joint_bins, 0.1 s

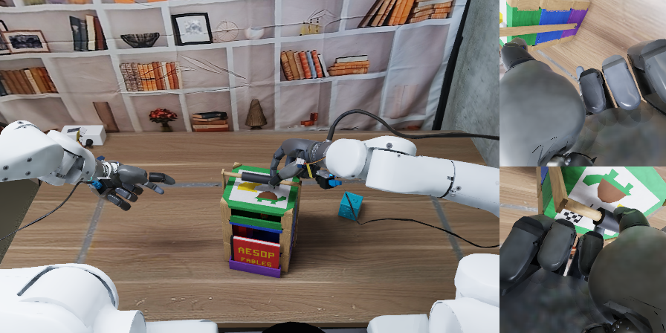R joints 7 -61 -65 -144 37 -66 -1, 502 -21 279, -7 45 -89, -96 22 18, 18, tips -57 -150 229, -56 -177 229, -28 -136 138, -7 -141 132, 7 -152 120. L joints -92 77 161 -118 -81 38 1, 497 233 259, -15 -83 -54, 41 44 -80, 77, tips -77 123 222, -78 214 221, -32 148 126, -15 158 120, 5 162 111. Camera -182 47 963, 73 -2 -68, -4 -100 -1

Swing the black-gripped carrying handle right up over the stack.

131 127 124 127 132 129 122 1 128 128 128 128 128 128 128 128 128 128 128 128 128 128 128 128 128 128 128 128 128 128 212 128 128 128 128 128 128 128 128 128 128 128 128 128 128 128
